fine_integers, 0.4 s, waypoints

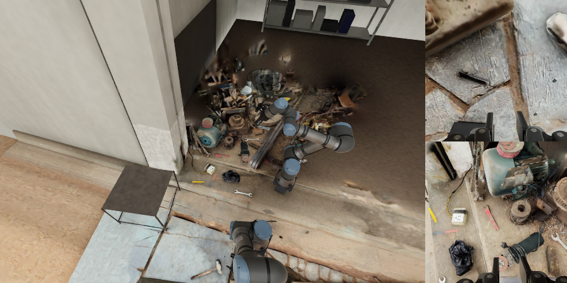R 377 -337 723, 48 1 -88, -2 -100 -2, 26. L 49 432 148, 1 -14 -99, 99 10 0, 29. Camera 35 817 1882, 34 -55 -76, -85 -53 0
37677,-33652,72323,-30307,301,-7748,2584,4872,43243,14797,20377,22550,-1423,2869

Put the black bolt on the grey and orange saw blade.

37678,-33650,72325,-30306,300,-7748,2603,1941,43940,9610,14912,26974,-1481,2915
